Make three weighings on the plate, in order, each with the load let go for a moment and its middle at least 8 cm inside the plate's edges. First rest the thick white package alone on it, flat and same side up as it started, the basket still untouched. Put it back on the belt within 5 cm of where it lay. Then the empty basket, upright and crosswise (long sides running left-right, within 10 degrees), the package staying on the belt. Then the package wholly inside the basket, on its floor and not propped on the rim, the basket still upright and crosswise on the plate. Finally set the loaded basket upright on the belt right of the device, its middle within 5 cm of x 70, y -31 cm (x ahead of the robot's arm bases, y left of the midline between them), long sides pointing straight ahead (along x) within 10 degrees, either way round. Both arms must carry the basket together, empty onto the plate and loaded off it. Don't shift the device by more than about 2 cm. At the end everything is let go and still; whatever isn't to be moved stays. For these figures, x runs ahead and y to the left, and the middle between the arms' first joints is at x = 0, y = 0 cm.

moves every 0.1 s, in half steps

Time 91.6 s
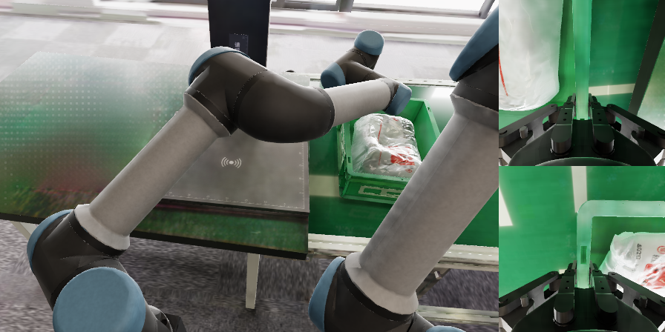C547 R645670410503598518401500516016 L583670476504597524401500516016

R490524496497500501535 L497524498499500502534
R490518496497500501535 L497520498499500502534
R490516496496500502530 L497516498499500502529
R490514496498500503515 L497516498499500502513
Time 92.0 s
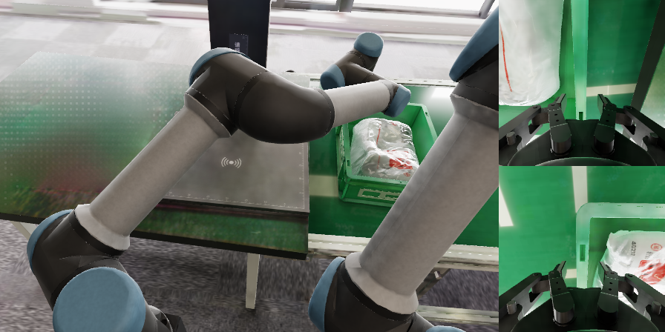C547 R646671410504598518401501516050 L583671476504597524401500516050

R490510496 L497512498
R492508497 L498508499
R497504498 L498504499
R498500499
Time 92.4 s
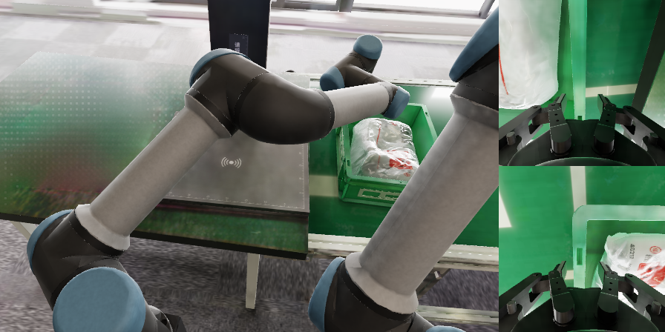C547 R644673409502599517401500516050 L583673476504597524401500516050

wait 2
R502496501
R502496501
R503496502
R503496502
R503496502
R502496501
R502478501 L502478501
R502462501 L502460501
R507420497 L498416496
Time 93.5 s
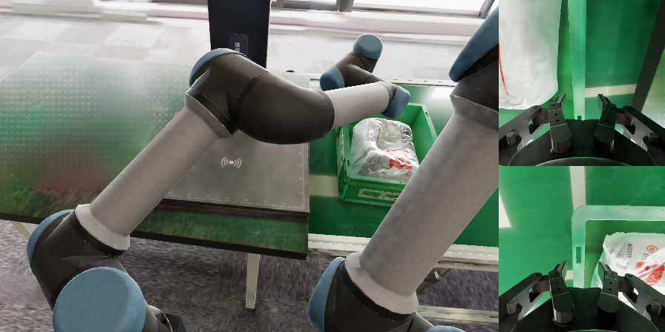C547 R644671409502599517401499516050 L582672476503597524401499516050

R510382495 L495376492
R528358478 L479350470
R547344463 L464336449
R550364458 L461356442
